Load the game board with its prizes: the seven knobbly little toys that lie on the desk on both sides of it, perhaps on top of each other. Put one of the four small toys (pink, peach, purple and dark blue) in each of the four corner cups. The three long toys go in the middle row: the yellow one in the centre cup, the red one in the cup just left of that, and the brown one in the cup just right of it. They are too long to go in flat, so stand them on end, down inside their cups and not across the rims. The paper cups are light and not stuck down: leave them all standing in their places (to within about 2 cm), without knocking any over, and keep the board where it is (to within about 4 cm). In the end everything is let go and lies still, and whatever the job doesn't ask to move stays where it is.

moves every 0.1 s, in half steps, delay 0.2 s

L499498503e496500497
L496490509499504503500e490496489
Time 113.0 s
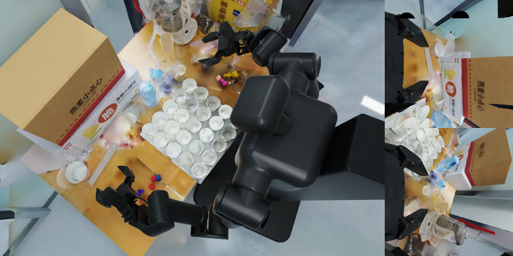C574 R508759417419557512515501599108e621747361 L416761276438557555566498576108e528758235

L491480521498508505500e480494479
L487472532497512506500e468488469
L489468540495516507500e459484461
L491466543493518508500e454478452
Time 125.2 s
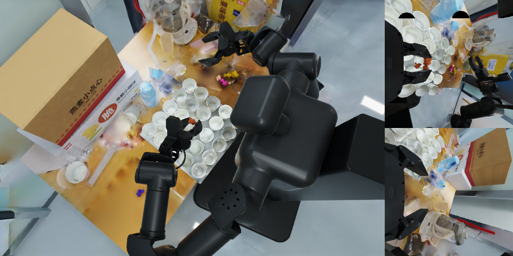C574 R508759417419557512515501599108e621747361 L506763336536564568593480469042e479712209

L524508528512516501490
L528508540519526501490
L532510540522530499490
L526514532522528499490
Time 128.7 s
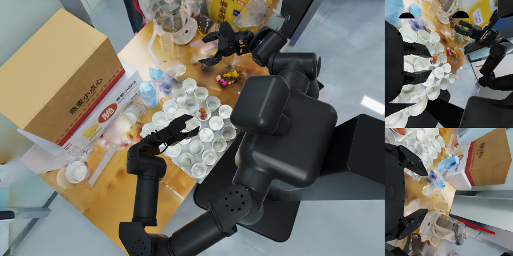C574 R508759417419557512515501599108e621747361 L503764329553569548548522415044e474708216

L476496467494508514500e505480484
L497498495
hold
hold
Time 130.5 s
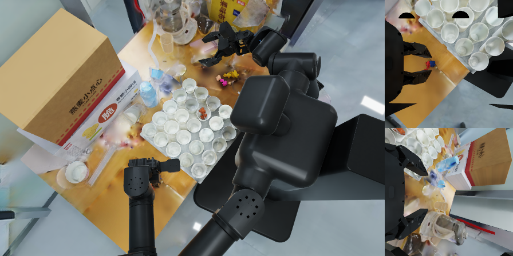C574 R508759417419557512515501599108e621747361 L465782277500600500510500401044e479691200

hold
L503500501500502500500e500500500
L505500504500510500500e496500505
L510500506499520498500e490500512
L511500508497530499500e487500518
L510500506496538500500e483500523
L512500505496544500500e481500528
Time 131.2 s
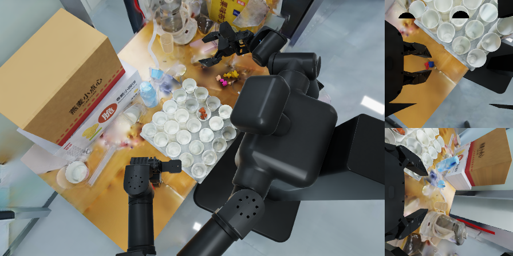C574 R508759417419557512515501599108e621747361 L467782277500600499499499400044e478691202

L511500503494550501500e480498531
L510500497491554500500e478498535
L507500492490558498500e478498536
L501498488488558499500e479498538
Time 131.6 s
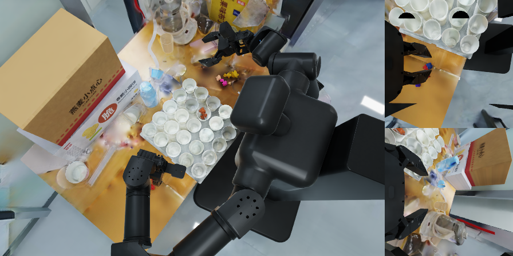C574 R508759417419557512515501599108e621747361 L470782278499600495465495406044e474691207

L494498485488558502500e479498538
L489496483488558502500e483498536
L483494482488554502500e483498536
L480492483488550502500e485496535
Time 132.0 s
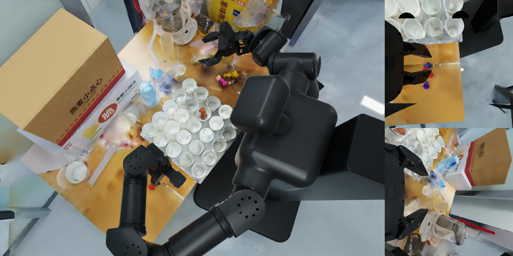C574 R508759417419557512515501599108e621747361 L470782275495599487429488431044e470691215

L476490485488546502500e486496534
L477492487488540502500e489498531
L478492489489530501500e493498524
L483494493494522501500e495498516
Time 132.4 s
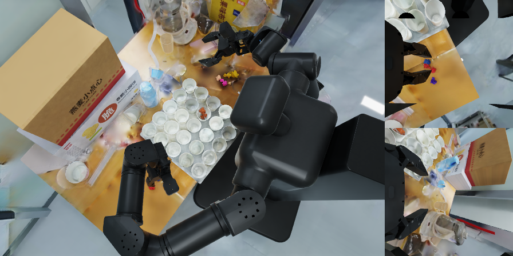C574 R508759417419557512515501599108e621747361 L466780271488597481409482462044e467690222

L486496496496514502500e497500511
Le498500505
hold
hold
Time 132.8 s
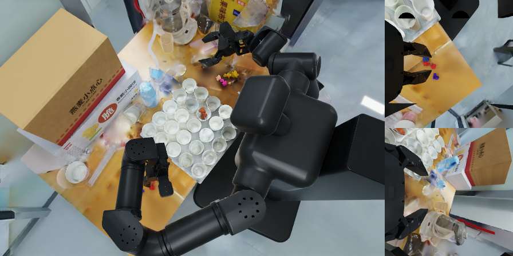C574 R508759417419557512515501599108e621747361 L464779269485596478405480476044e466690225

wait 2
L484512491508506494500
L468526478516512487500
L473534476518510483500
L487538489519510481500
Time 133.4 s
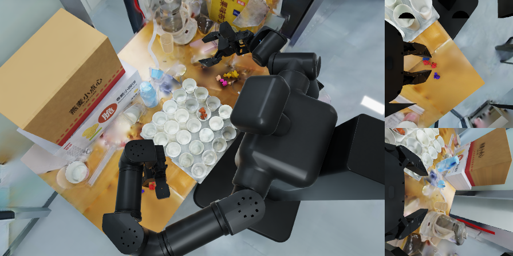C574 R508759417419557512515501599108e621747361 L461781268486598483403483480044e467692223

L496538497520512483500e523502454
L500536500521516484500e527494448
L503540501514512488500e519498463
L507542501507508492500e509500484
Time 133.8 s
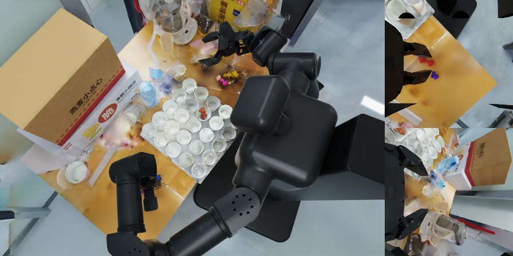C574 R508759417419557512515501599108e621747361 L457788266496600495401495486044e471696214

L512534496
L504526495
L502518499
L506514499e495486503
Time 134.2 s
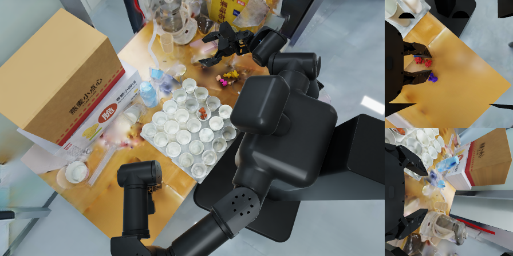C574 R508759417419557512515501599108e621747361 L457795266500600500401500490044e473696211

L504508500500500500460e496484502
L500502496500500500460
L502500499500500500466
L501500497500500500467
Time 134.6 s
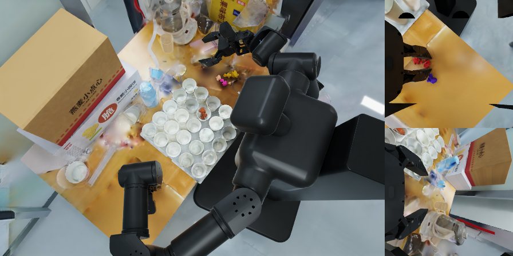C574 R508759417419557512515501599108e621747361 L458798266500600500400500490034e473695212

L504502498500500500467
L502502499500500500467
L502488499
L502472499
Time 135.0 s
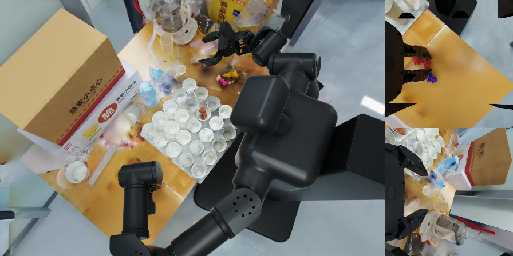C574 R508759417419557512515501599108e621747361 L457798266499600500400499490033e473695211

L498436501
L495410503e499444494
L489438506e498454496
L487480500
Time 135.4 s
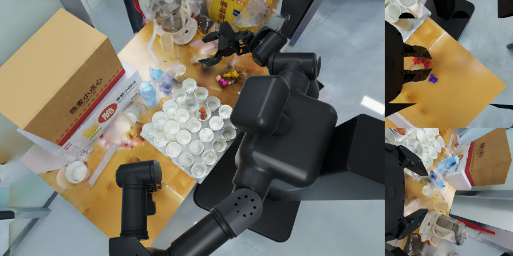C574 R508759417419557512515501599108e621747361 L459789265501600500401501490033e473692210

hold
hold
hold
hold
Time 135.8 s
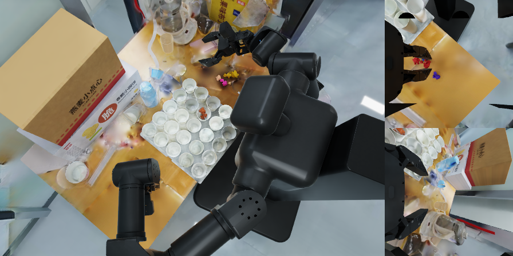C574 R508759417419557512515501599108e621747361 L458784266500600500400500490033e472687210

L500492500500492496490
L503484501500486491490
L498474505498478488490
L498468510499474485490e487462523
L496466514501470484490e488454524
L501466511498468483490
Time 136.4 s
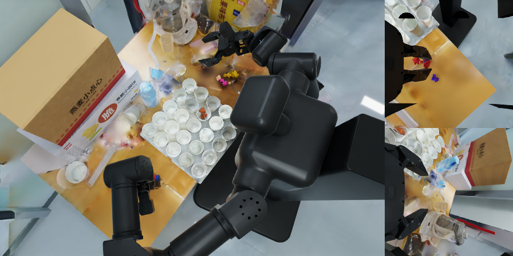C574 R508759417419557512515501599108e621747361 L460781266509600500403509478033e471685212

L504472516497468481490
L506474520497468481490
L509478522497468481490e490464532
L509480525497468481490e491462534
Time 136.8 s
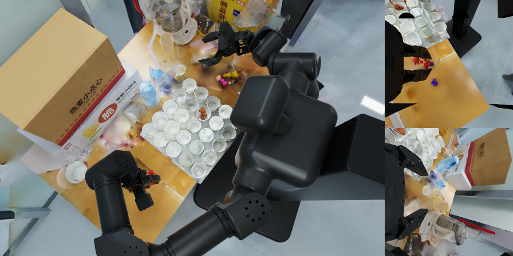C574 R508759417419557512515501599108e621747361 L462774270523597503413522457033e469678217

L513480525495468482490
L512482527495468482490
L515486528497468481490
L516488530497468481490
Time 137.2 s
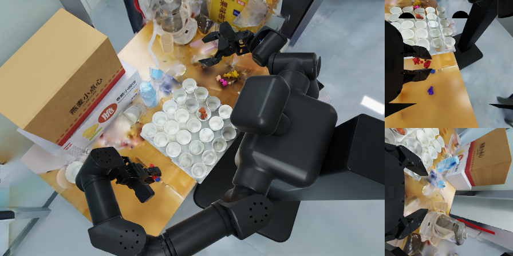C574 R508759417419557512515501599108e621747361 L466769277536593509430534438033e467673224

L519490531495468482490
L520490533495470482490
L521492532497470481490
L522494533497468481490
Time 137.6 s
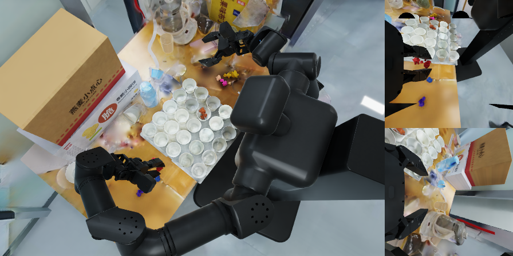C574 R508759417419557512515501599108e621747361 L471766285547587518452542423033e466670228

L522496533497470481490e499486516
L527496533496470480490e499488514
L528496535496470480490
L526498532496470480490
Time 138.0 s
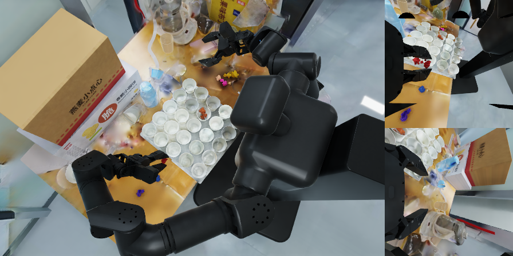C574 R508759417419557512515501599108e621747361 L476763293554579529478547414033e466668230

L527498533496470480490
L528498532496470480490
L528498532497472481490
L527498533497470481490
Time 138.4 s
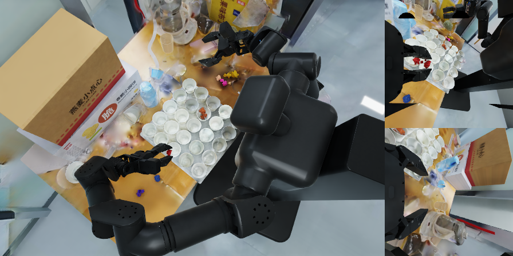C574 R508759417419557512515501599108e621747361 L481762302557571541506546412033e466667230

L526498532498470479490e504512473
L527500529498470479490e506518468
L528502531499468478490
L528500531499470478490
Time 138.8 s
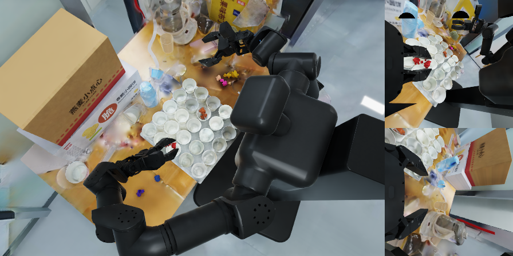C574 R508759417419557512515501599108e621747361 L485762309556564553533542415033e467668227

L524502524498470479490
L522502525498470479490e509520466
L521502523498470479490e511526460
L522500525499470478490
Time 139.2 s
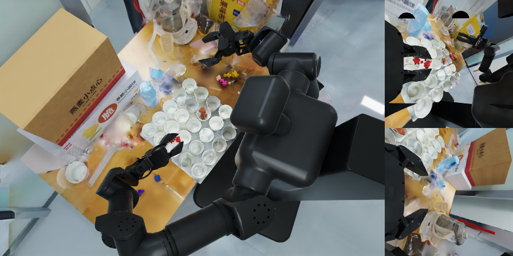C574 R508759417419557512515501599108e621747361 L489762315551556565557534426033e468671222

L520500521499470478490
L517506516498470479490
L516506514498470479490e514528463
L516506514499470478490e517534459
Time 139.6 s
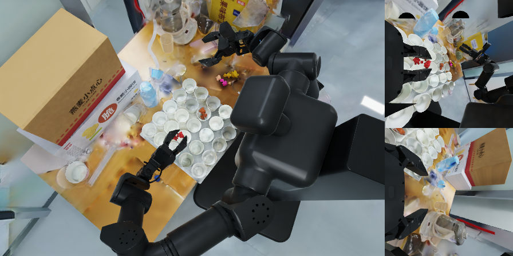C574 R508759417419557512515501599108e621747361 L492762320542550576578523441033e470675216

L513502516500468479490
L513504511498470479490
L513506507499472478490
L510510506499472480490e516532474
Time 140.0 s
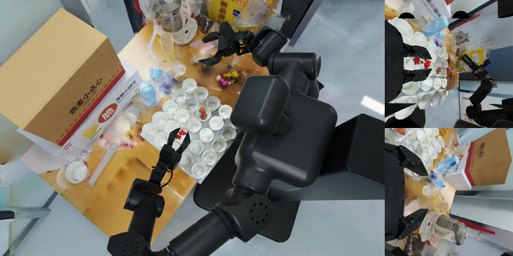C574 R508759417419557512515501599108e621747361 L494763324530545584592510461033e473680209

L512528505498484488490e506536490
L511538508
L505544504
L501542502
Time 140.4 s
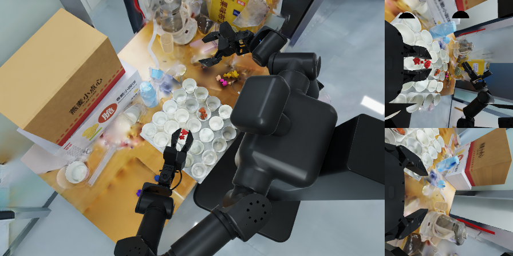C574 R508759417419557512515501599108e621747361 L495767325522543588597500476033e474686207

L500534500
L500528500
L500522500
L501520502
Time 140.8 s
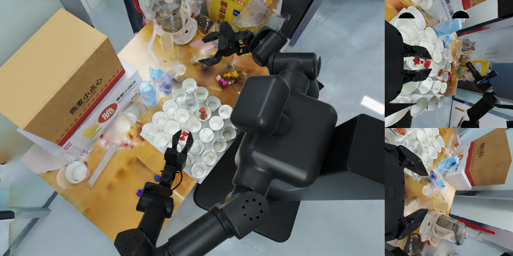C574 R508759417419557512515501599108e621747361 L495775325522543588597499476033e472690211

L501510502500500500514
L503502501500500500509
L501488502501500502507
L501478502
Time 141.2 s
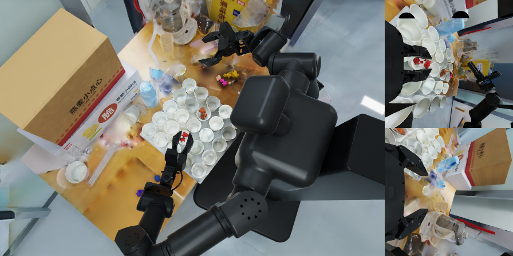C574 R508759417419557512515501599108e621747361 L496778325522543587597499476037e472692212

L500452500
L500432500
L499412503
L499402503
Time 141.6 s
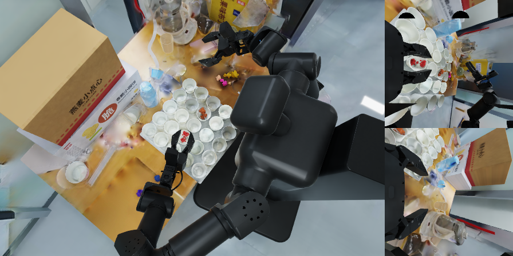C574 R508759417419557512515501599108e621747361 L496772325522543587597500476041e474688209

L502408504
L500420504e544490447
L501456502e530504466
L497480504
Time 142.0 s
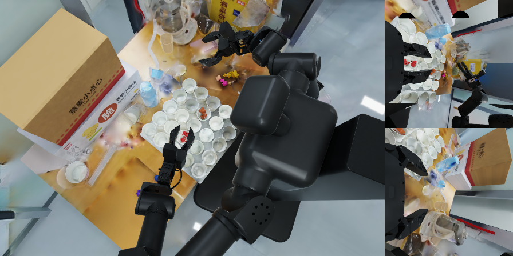C574 R508759417419557512515501599108e621747361 L496755325522544587597500476041e480680200

hold
hold
hold
L501510493496504502500e500500500
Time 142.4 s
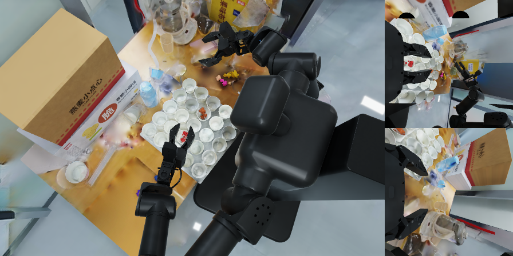C574 R508759417419557512515501599108e621747361 L496751325522543588597500476041e483681196

L497536472487514509500e506502494
L478572441473522521500e513504486
L449594412459524529500e519506481
L418602383448520530500e524508476
L388592365444510527500e524510476
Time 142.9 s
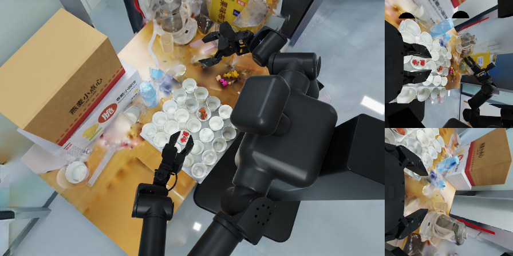C574 R508759417419557512515501599108e621747361 L494762315528558576593505463041e485681194

L376570355444498523500e525510478
L382544363450492517500e522510482
L406520391461488512500e516508487
L440506434477490508500e510506493
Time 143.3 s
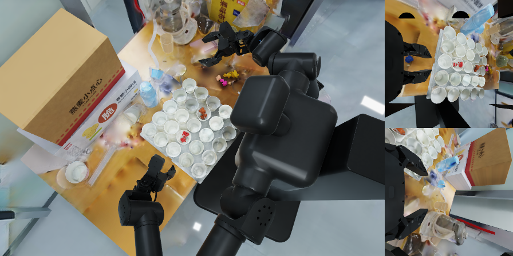C574 R508759417419557512515501599108e621747361 L473781286520588543589502455041e489683189

L476498476493496504500e504502498
L494498497
hold
hold
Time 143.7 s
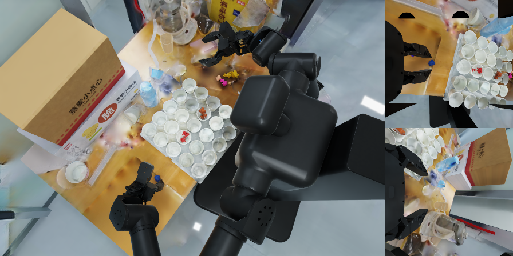C574 R508759417419557512515501599108e621747361 L463782274514594531591500459041e491684188

hold
L499504507494490501500
L501510511487480500500
L506510511483480502500
L505512509483480502500
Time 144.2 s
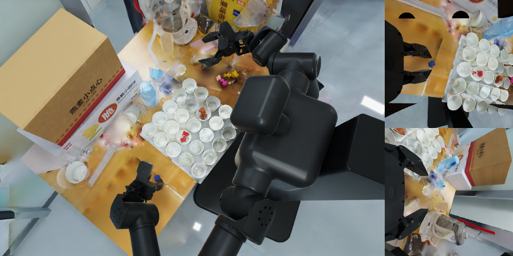C574 R508759417419557512515501599108e621747361 L463783274512595529594499465041e489682190

L505512509483480502500
L501512506484478504500
L503512505486480503500
L502514504485480501500
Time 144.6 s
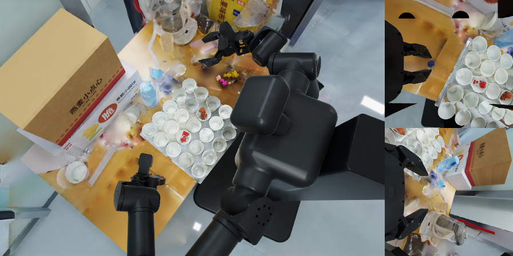C574 R508759417419557512515501599108e621747361 L463786276506598519598497482041e481677198

L498514501483478502500
L496512502483478502500
L498514501486478503500
L496516502486480503500
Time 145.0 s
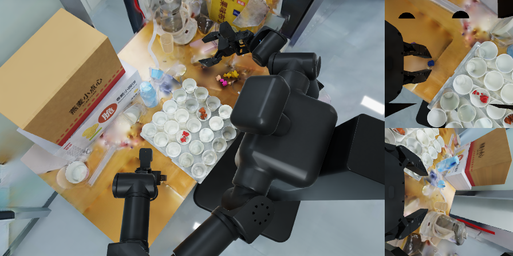C574 R508759417419557512515501599108e621747361 L464788276502600508600498499041e475675207

L500526500491490500500
L496534502
L501534497
L504528498
